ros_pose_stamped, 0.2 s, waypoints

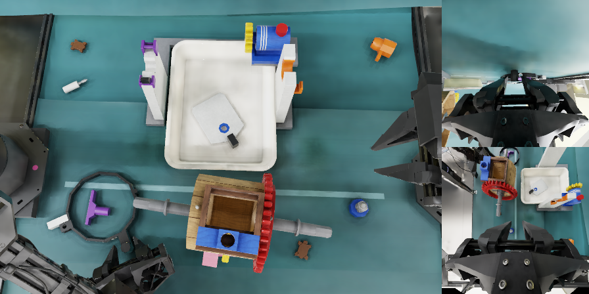R -20 -219 254, 1 57 -82, 100 -1 0, 28. L -142 192 23, 63 32 -70, -44 90 2, 35. Camera -176 0 785, 30 2 -95, 3 -100 -1
right_pose: {position: {x: -0.0197, y: -0.2188, z: 0.2544}, orientation: {x: -0.678, y: -0.672, z: -0.214, w: 0.210}}
right_gripper: {position: 0.0282}
left_pose: {position: {x: -0.1418, y: 0.1918, z: 0.0226}, orientation: {x: -0.206, y: 0.900, z: 0.094, w: 0.373}}
left_gripper: {position: 0.0351}

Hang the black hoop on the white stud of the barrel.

right_pose: {position: {x: -0.0196, y: -0.2188, z: 0.2544}, orientation: {x: -0.678, y: -0.671, z: -0.215, w: 0.209}}
right_gripper: {position: 0.0290}
left_pose: {position: {x: -0.1417, y: 0.1919, z: 0.0227}, orientation: {x: -0.207, y: 0.900, z: 0.090, w: 0.374}}
left_gripper: {position: 0.0065}
